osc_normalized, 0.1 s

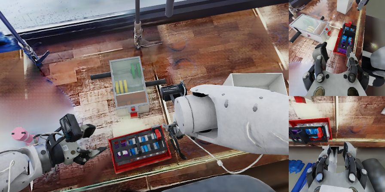R 345 -112 168, 8 1 -100, 1 -100 -1, 40. L 380 137 153, 24 -87 -43, -95 -31 9, 57. Camera 188 38 898, 37 -8 -92, -21 -98 0

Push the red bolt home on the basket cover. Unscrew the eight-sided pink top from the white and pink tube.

[-0.007, 0.055, -0.017, -0.009, 0.004, 0.012, 0.33, 0.026, 0.076, 0.008, 0.063, 0.065, 0.073, 0.04]
